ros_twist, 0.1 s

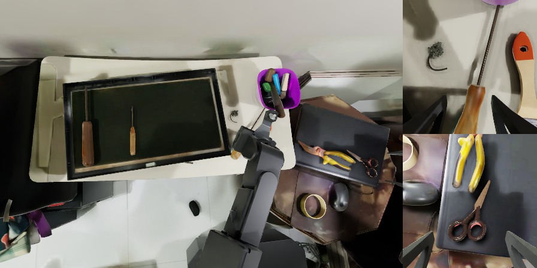R 524 -374 142, 21 46 -86, 96 -25 10, 86. L 661 90 140, 45 -7 -89, -42 -90 -14, 53. Camera 562 302 768, 18 -11 -98, -9 -99 10

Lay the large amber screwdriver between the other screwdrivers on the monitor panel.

right_twist: {linear: {x: 0.000, y: 0.000, z: 0.000}, angular: {x: 0.00, y: 0.00, z: 0.00}}
right_gripper: {position: 0.086}
left_twist: {linear: {x: 0.003, y: 0.001, z: -0.028}, angular: {x: 0.00, y: 0.00, z: 0.00}}
left_gripper: {position: 0.054}
